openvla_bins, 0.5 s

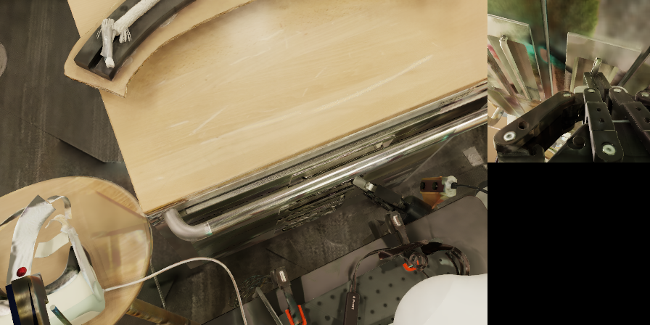R 242 42 1110, -85 -51 -9, -12 3 99, 6. Camera 798, 0 -31 -95

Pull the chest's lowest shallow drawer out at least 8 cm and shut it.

136 147 122 130 127 129 0
